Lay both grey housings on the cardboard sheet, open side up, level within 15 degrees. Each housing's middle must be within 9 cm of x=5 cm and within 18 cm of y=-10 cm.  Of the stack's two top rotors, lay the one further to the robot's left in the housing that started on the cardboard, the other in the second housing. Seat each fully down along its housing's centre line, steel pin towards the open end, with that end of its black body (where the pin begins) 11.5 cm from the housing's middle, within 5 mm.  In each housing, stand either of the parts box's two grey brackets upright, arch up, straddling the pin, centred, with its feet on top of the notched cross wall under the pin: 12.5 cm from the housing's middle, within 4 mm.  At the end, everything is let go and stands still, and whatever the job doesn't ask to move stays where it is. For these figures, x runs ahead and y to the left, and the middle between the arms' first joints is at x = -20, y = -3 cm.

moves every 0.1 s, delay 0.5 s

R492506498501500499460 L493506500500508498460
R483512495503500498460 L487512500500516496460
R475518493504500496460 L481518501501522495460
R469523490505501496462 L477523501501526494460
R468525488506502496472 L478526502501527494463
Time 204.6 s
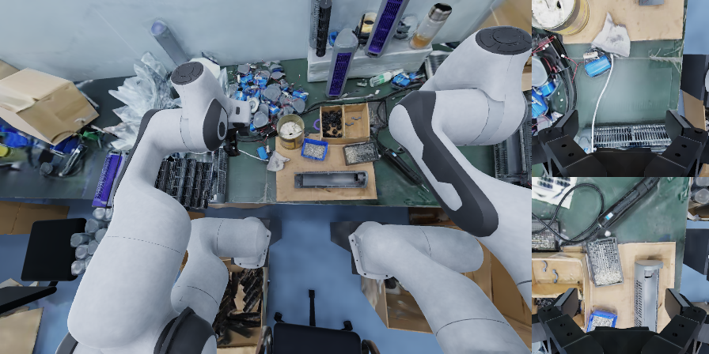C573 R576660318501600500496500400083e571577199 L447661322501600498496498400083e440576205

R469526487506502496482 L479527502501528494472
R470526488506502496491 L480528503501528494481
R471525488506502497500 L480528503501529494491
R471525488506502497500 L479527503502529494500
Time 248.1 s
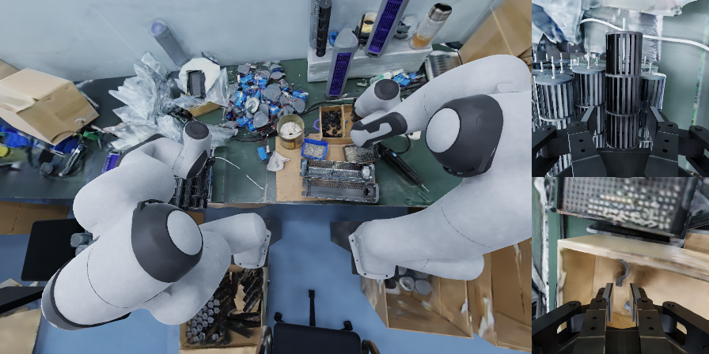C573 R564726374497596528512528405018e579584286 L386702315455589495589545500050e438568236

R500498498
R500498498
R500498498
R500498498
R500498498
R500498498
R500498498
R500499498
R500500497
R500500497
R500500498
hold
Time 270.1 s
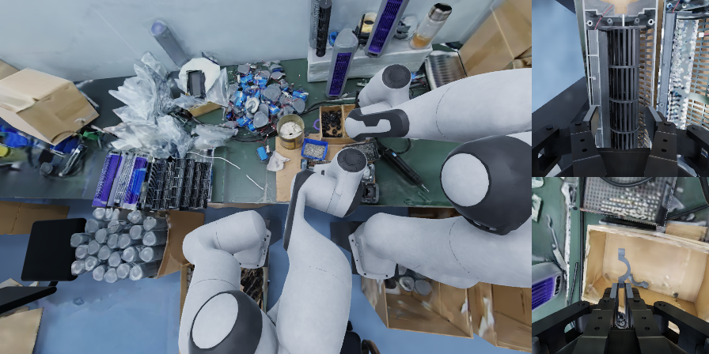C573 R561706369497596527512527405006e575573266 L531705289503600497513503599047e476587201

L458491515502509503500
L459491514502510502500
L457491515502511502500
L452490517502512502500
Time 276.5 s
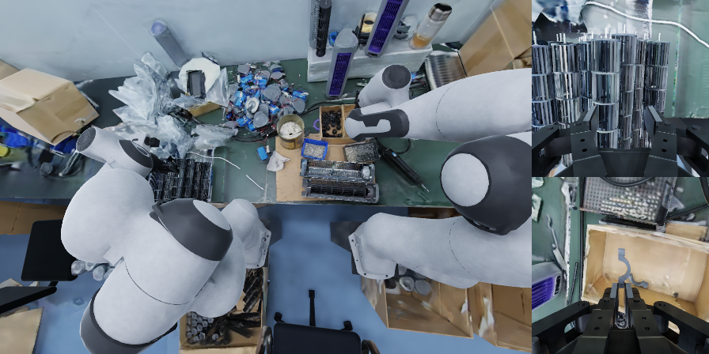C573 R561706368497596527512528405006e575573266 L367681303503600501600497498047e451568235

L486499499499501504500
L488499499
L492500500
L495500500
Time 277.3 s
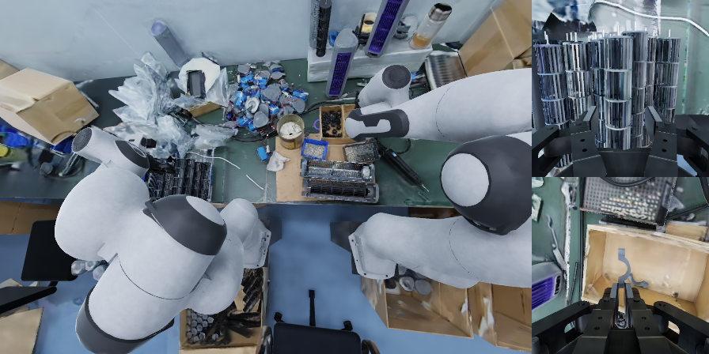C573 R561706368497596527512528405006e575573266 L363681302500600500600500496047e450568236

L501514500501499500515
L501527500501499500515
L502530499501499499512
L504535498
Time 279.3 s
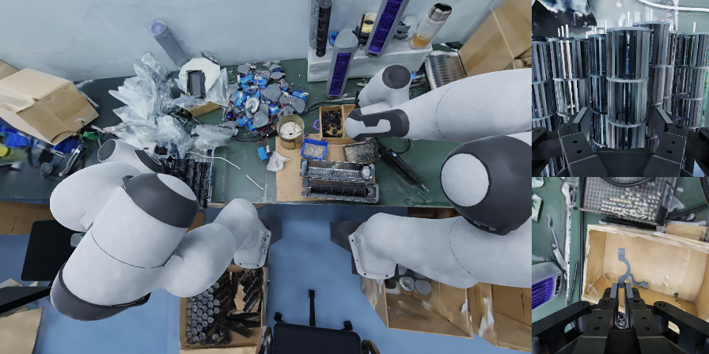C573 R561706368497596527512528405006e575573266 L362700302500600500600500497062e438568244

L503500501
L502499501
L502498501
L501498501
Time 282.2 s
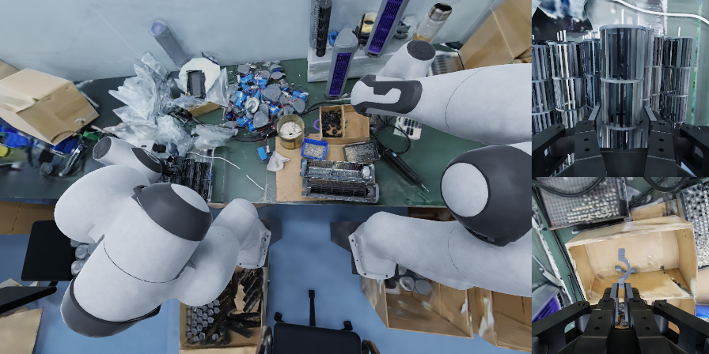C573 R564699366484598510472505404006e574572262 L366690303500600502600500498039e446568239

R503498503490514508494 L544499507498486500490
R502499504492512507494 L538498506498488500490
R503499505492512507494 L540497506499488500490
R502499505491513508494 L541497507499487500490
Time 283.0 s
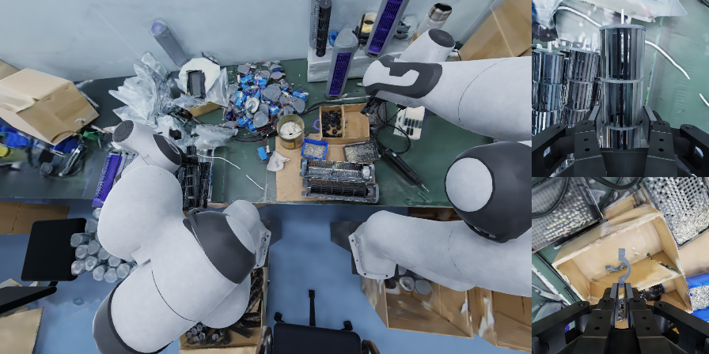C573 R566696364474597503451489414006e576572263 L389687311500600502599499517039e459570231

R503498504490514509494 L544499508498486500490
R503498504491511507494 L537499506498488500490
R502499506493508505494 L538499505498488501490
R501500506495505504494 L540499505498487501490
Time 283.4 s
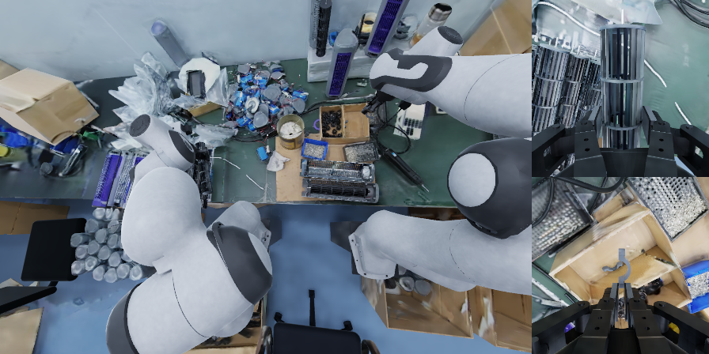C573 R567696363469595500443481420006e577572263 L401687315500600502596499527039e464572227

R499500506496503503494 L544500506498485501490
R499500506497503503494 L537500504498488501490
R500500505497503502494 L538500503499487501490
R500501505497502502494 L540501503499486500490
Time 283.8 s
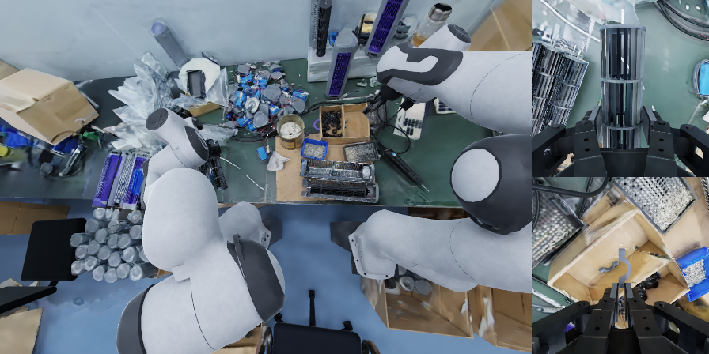C573 R568695363464593498436474427006e578573264 L414687318500600502593499538039e468574223

R500501504 L545502503498485500490
R500501503 L537502502498487501490
L538502501498487501490
L541502501498486501490
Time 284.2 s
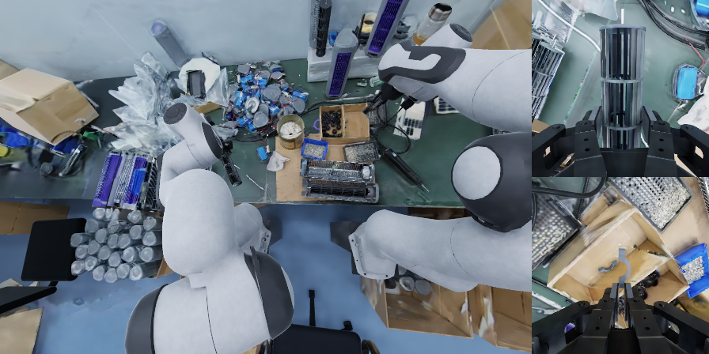C573 R568695363462593497435471429006e579573265 L426687321500600502588499548039e470576220

L546502501498485500490
R501500498 L539501501498487500490
R502500498 L540501501498487500490
R502500498 L542501501498485500490
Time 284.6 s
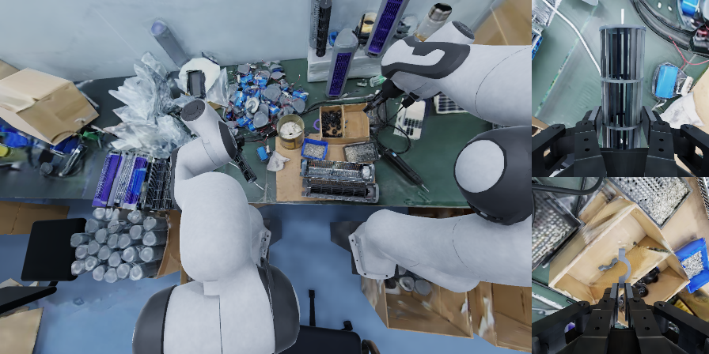C573 R567695365460592496435469431006e580574267 L438688322500600502582499558039e472577218

R502499498 L548502501498484500490
R501499498 L541501501498487500490
L543501499498487500490
L544502498498485500490e509505497
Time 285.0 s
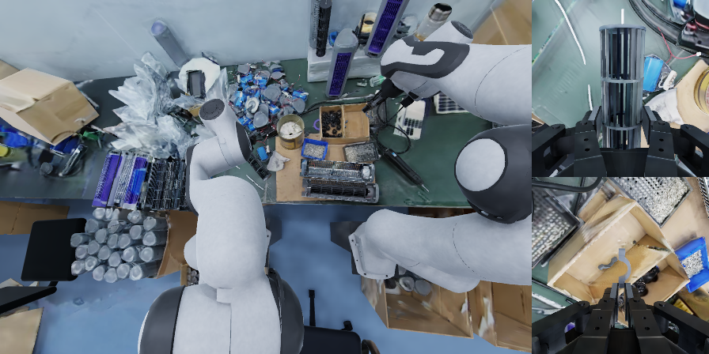C573 R567695365461592496435469430006e581574267 L449690323500600502574499567039e473578215

L549504497498484500490e510506497
L541503497498486500490
L542503496498486501490
L543503496498485500490
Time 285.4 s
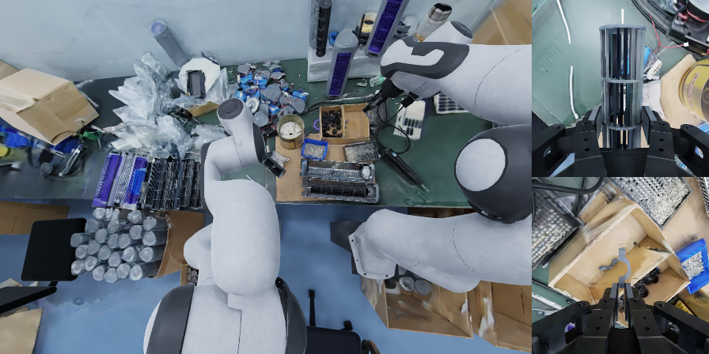C573 R567695365461592495435469430006e581574267 L460691323500600502567499574039e474579214

R500500498 L548504495498484500490
R500501498 L542504495498487500490
R500501498 L543504494498486500490
R500501498 L545505494498485500490
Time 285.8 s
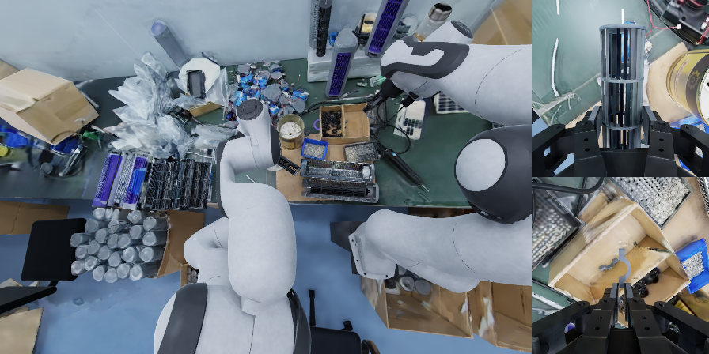C573 R568695365461592496435469430006e580574267 L472693322500600502556499583039e476581213

L550506494498483499490
L543505495497486499490
L544506496497486499490
L545507496497486499490
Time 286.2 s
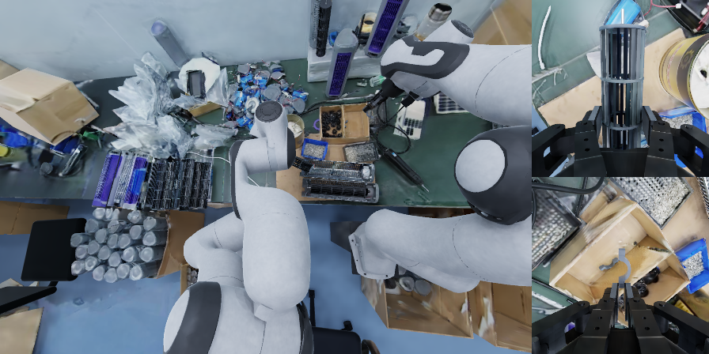C573 R568695365461592496435469430006e580574267 L483695321499600502546499589039e478582212

L550508496497484499490
L542507498497487499490
L543508497497488499490
L545510496497489499490
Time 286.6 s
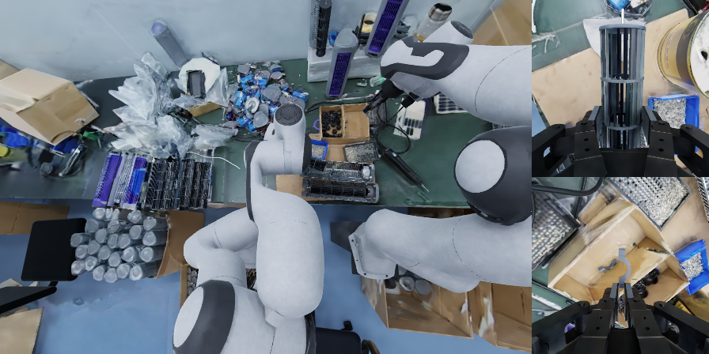C573 R568695364461592495435469430006e580574266 L497697318499600502532498595039e480584211

L548512494497489498490
L542510495497491498490
L538510496498493498490e511502512
L533509497498495498490e510502512
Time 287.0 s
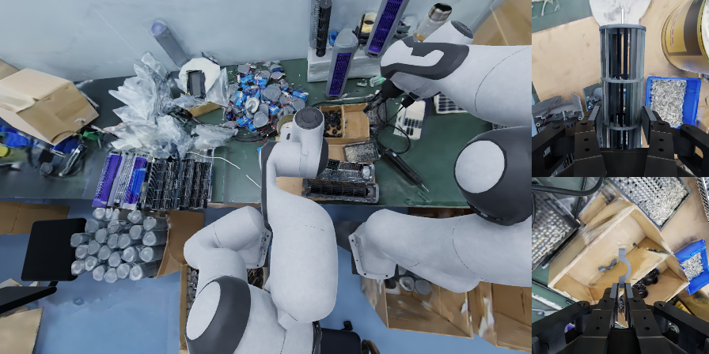C573 R568695364461592495435469430006e580574266 L508700316498600502522498598039e483586211

L529509498499496498490
L526508499499496499490
L522506500500496499490
L519504502500497499490
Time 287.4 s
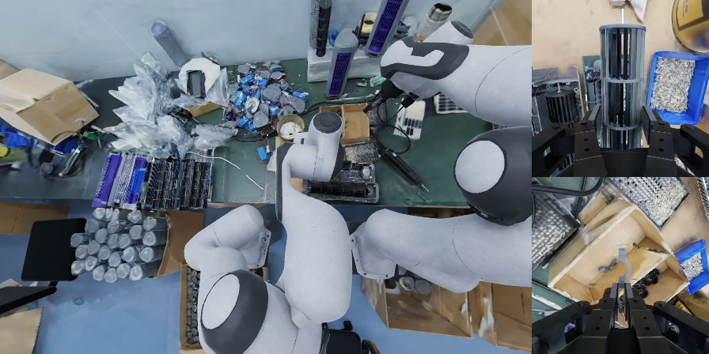C573 R568695364461592495435469430006e580574266 L518703314499600501516499599039e486587212

L517503503
L516503503
L516503503500497500490
L516503502500497500490
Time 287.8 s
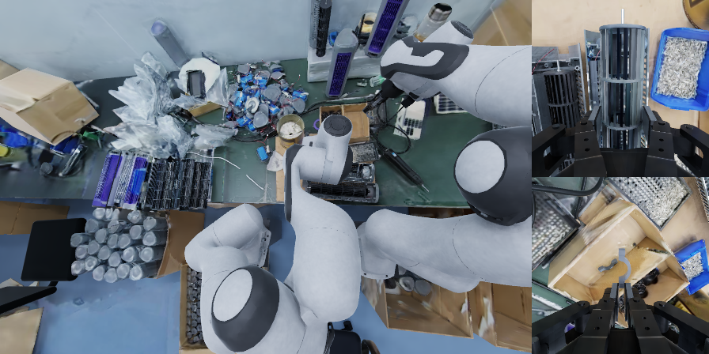C573 R568695364461592495435469430006e580574266 L524706312499600499514501599039e488588213

L514503503500497500490
L511501504
L508500505
L507499505
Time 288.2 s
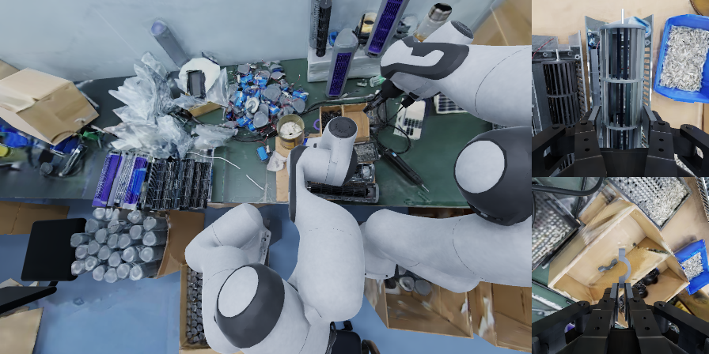C573 R568695364461592495435469430006e580574266 L528707311500600499514501599039e489589213

L507499505
L507499505
L506500504
L504500503
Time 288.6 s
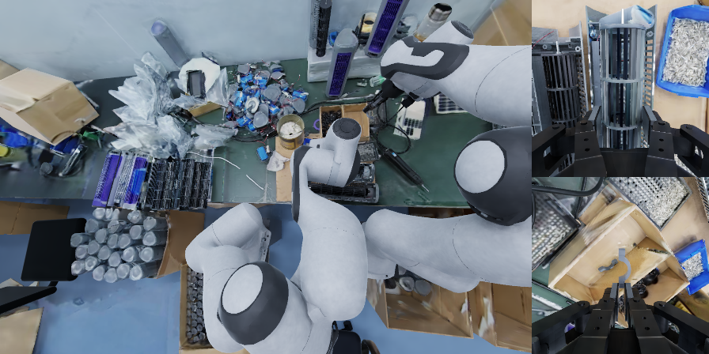C573 R568695364461592495435469430006e580574266 L529708310499600499514501599039e490589214

L502500502
hold
hold
hold
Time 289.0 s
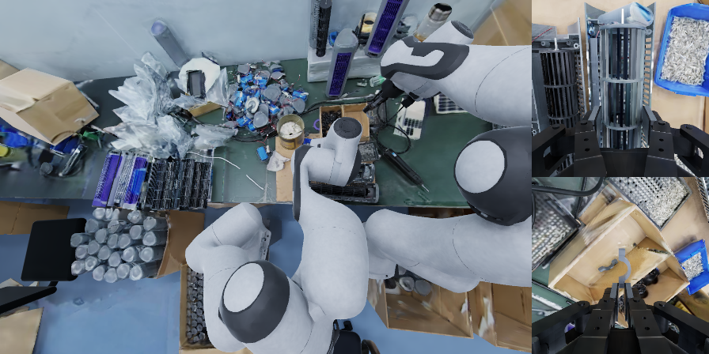C573 R568695364461592495435469430006e580574266 L531708311500600499512501599039e490589215

hold
L499508498
L499515497
L499518497500501500490
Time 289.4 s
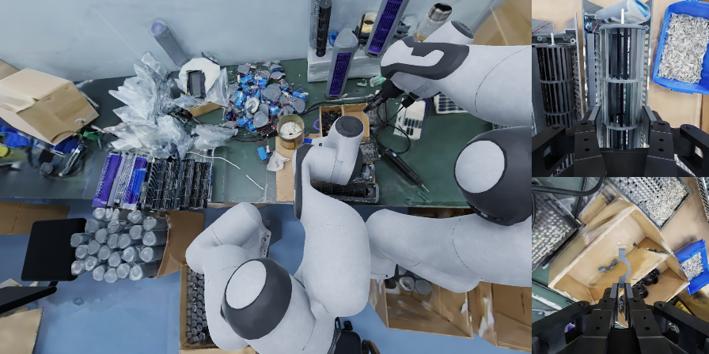C573 R568695364461592495435469430006e580574266 L531708312500600499511501599039e491589215

L499518497
L499516498
L499514499
L499510500
L499509500
L499508500
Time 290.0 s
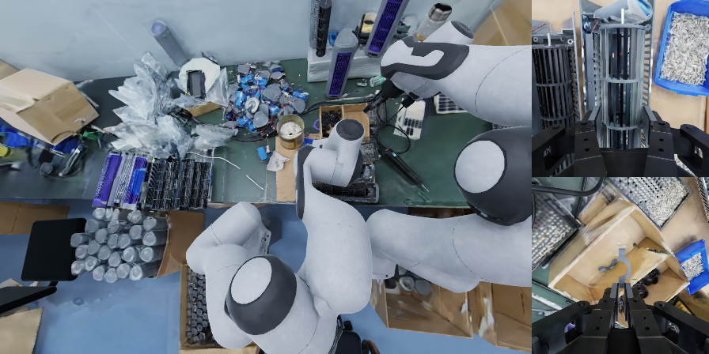C573 R568695364461592495435469430006e580574266 L531712311498600500512500599039e492590216

L500510500
L499510500
L499508500
L499505501
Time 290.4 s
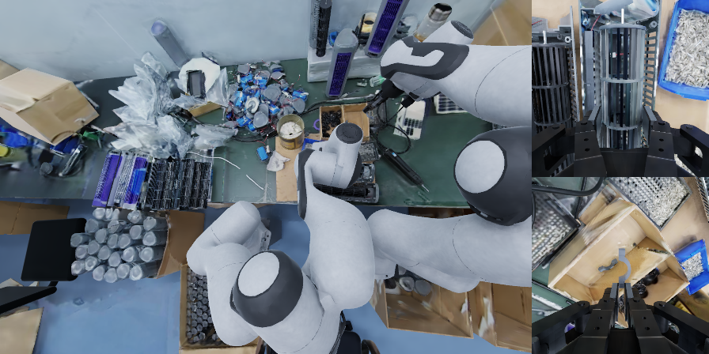C573 R568695364462592495435470430006e580574266 L531716311498600500511500599039e494591218

L499503501
L499502502
L500502501
L500501501
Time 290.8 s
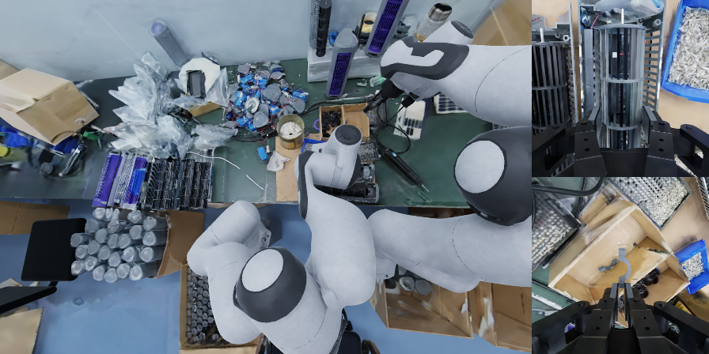C573 R568695364462592496435470430006e580574266 L531718310498600500510501599039e495591218

L499501501
L498501501
L498501501
L498501500
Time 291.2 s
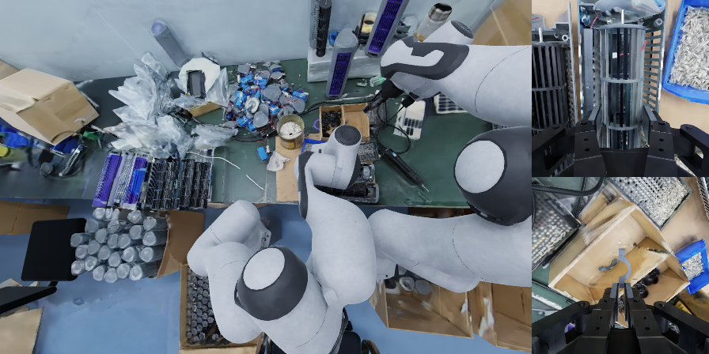C573 R568695364462592496435470430006e580574266 L531718311499600499511501599039e495592219

L498501500
hold
hold
hold
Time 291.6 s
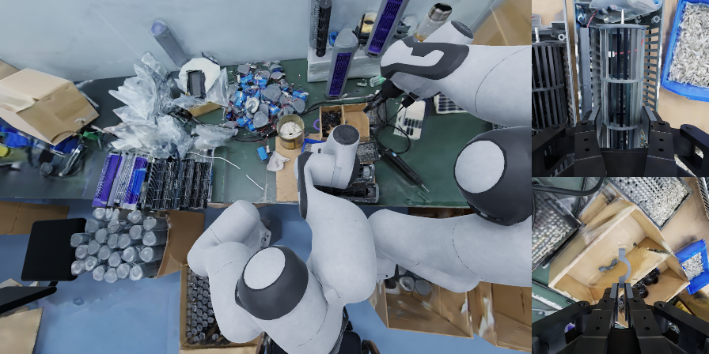C573 R568695364462592496435470430006e580574266 L531718311500600499512501599039e495592219

hold
hold
hold
R496499495499503502494 L500500499500500500514
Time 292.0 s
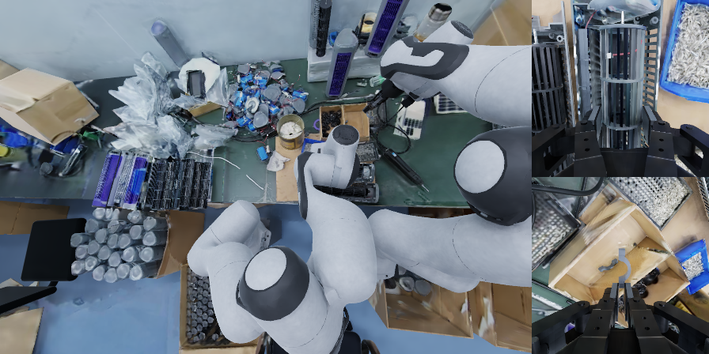C573 R568695364462592496435470430006e580574266 L531718311500600500512500599039e496592218

R493498490497505503494 L500500499500500500508
R490497485496507504494 L500500499500500500508
R489496481495509504494
R488493478494509504494 L501485499
R488491476493510503494 L501471499
R488490474493509504494 L500457499502504498500
R487489474493509504494 L498450497502508497500
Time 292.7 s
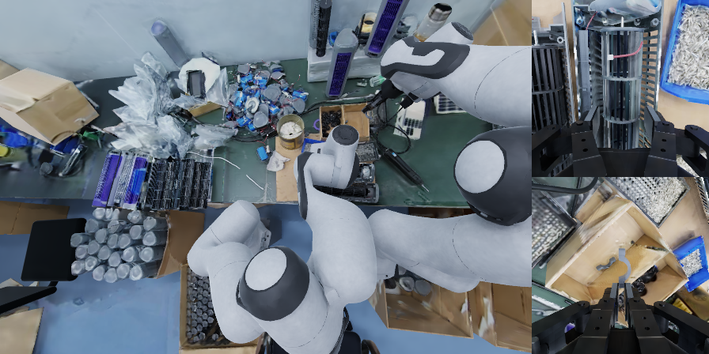C573 R566696363459591496434467433006e580573266 L531718311500600500512500599047e495592218

R487489474493509504494 L495456494503514494500
R487489474493510504494 L493464491503519492500
R487489474493510504494 L492473492504522491500
R487490473493510504494 L492478494505524490500
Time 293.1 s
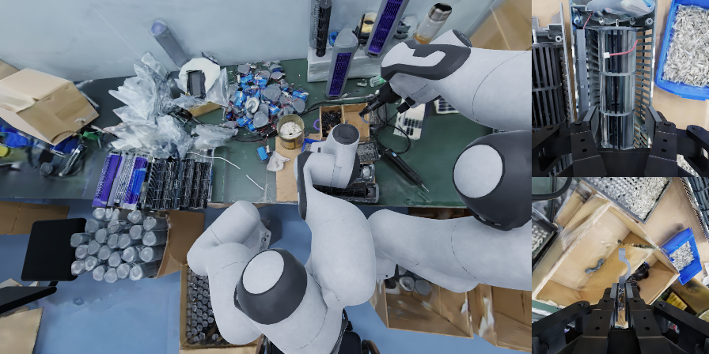C573 R563696359454589496430461441006e579573264 L532713313501600502513498599047e493591216

R487490473493509504494 L494482495506524489500
R487490474493509504494 L496485496506524488500e464479505
R487490474493509505494 L497486496506524488500
R487489475493509505494 L498486497507524488500
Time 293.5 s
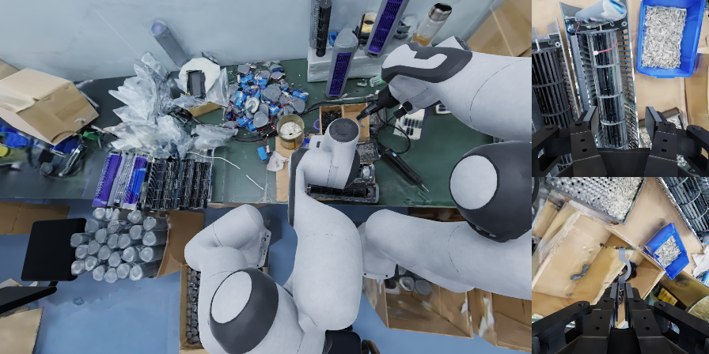C573 R559694354449586496426454451006e576571260 L531699314510599509531488594047e483586211

R487489475493509505494 L499486498507524488500
R487490475493509504494 L500486498507524488500
R486490475493509504494 L500486498507524488500
R486490474493509505494 L500486499507524488500
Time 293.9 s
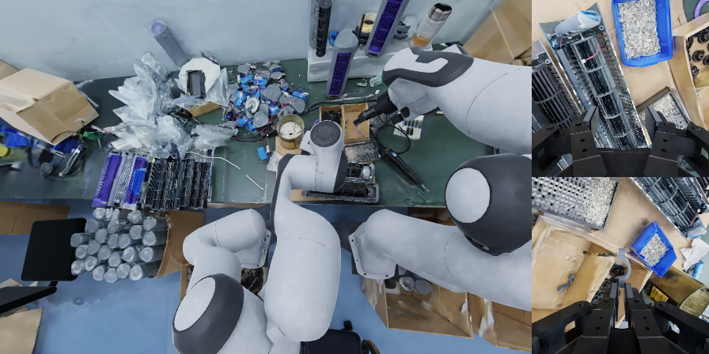C573 R556693348445583496425448460006e573570256 L529694314523596513551477583047e474581209

R486489474493509505494 L500485499508525488500
R487489474493510505494 L501485500508525488500
R487489475493510505494 L502485499508525488500
R486489475493509505494 L503485497507525488500
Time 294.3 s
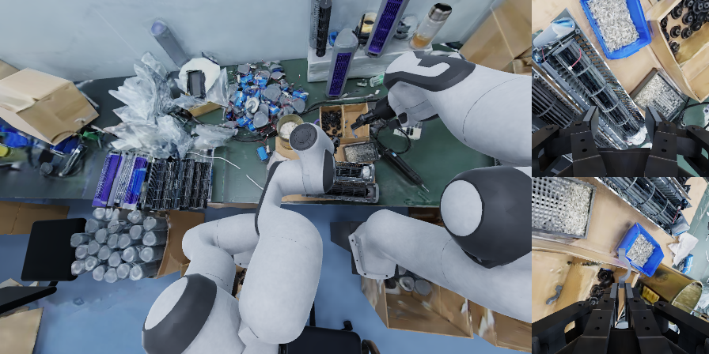C573 R552692343440580497424443470006e570569252 L528689314537592514566463566047e467578210

R486490475493509505494 L504484496506526487500
R486490475493509505494 L504483496506526487500
R487490476493509505494 L504483496506524488500
R488490478494508504494 L504485496505522489500
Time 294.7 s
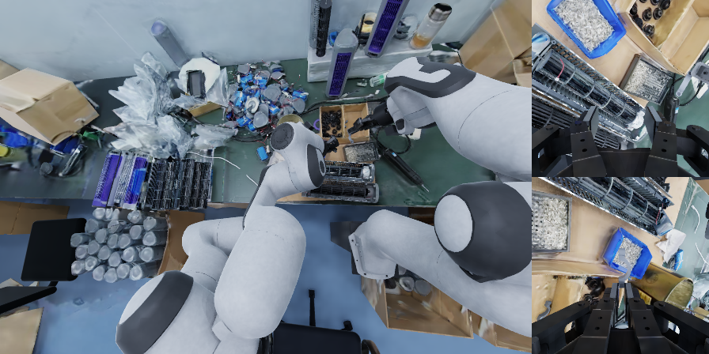C573 R549691338436577499425437480006e568569247 L527685316549586514574450545047e461576211

R489490481495507504494 L505487495504519490500
R492491485496504503494 L506490495501514492500
R492492486496504503494 L507491495501512493500
R492492487496504503494 L507490495501512493500
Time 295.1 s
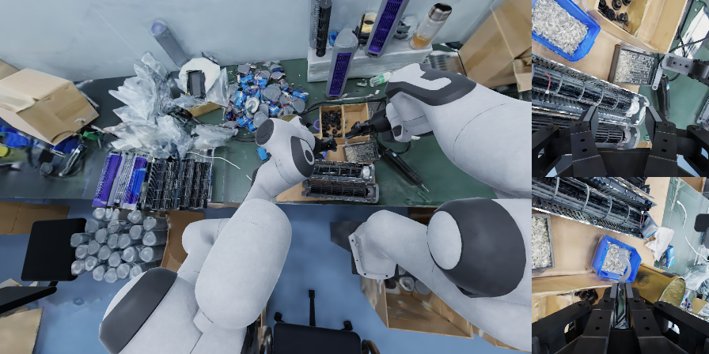C573 R546690333433574500426433491006e565568243 L526681316560580508577440522047e458574213

R491492487496504503494 L507488496502513492500
R491492486496504503494 L507487497502514492500
R492492487497503503494 L507489497501512493500
R494493489498502502494 L507491498499508495500
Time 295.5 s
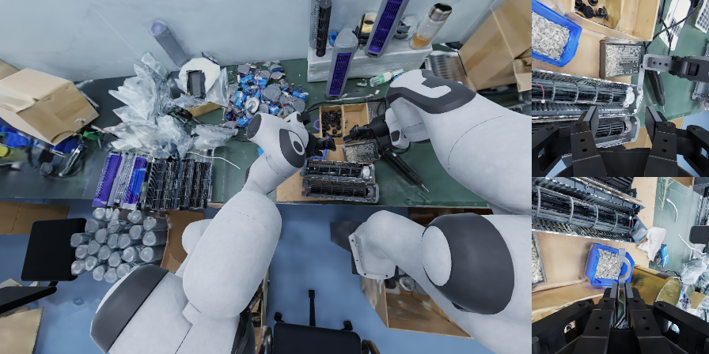C573 R544689330431573502427432496006e563568239 L525679316564576504576436510047e457574215

R495493492 L508493498498506496500
R496493493 L508494498498505497500
R496494494 L508494498498504497500
R496494494 L507494498497504497500
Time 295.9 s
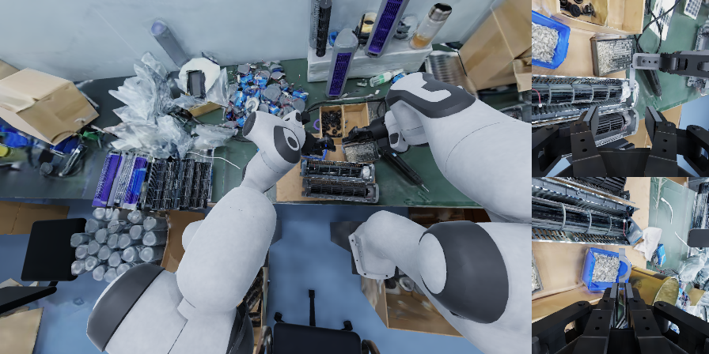C573 R543689328430571503428430500006e562568237 L525677316568573501573432500047e456573216

R497495495 L506495499498503498500
R498496497 L504497499498502499500
R499498498
hold
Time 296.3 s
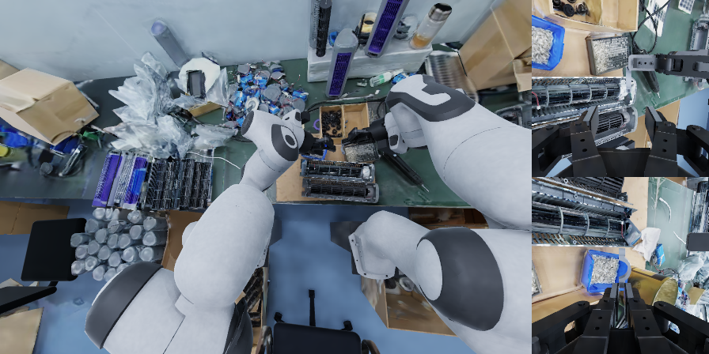C573 R542688327430571503429430501006e561569235 L525676316570572499572430498047e456573217

hold
hold
hold
hold
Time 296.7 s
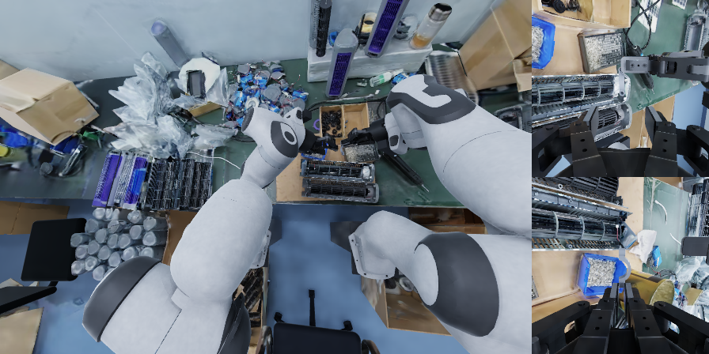C573 R542687326429571502429429502006e560569234 L527675316571570496570429498047e455572219

L507507508499498501475
L513512514498497501475
L515514517498496501479
L517517515498496501488
L517518513499496500500
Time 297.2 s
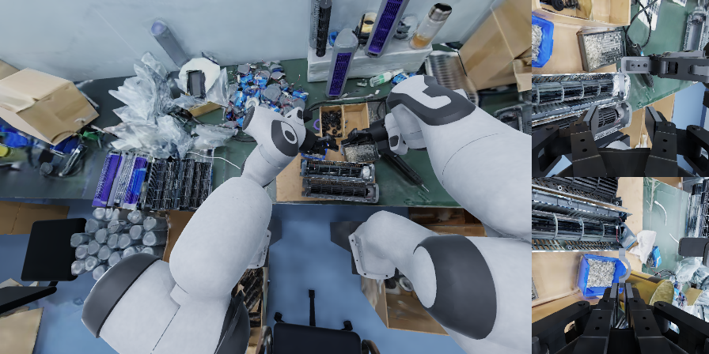C573 R542687326429571502429429502006e560569234 L527675315571570496570429498047e455572220

L513514510500496500500
L512513509501497500500
L511512508501497500500
L511511508502497500500
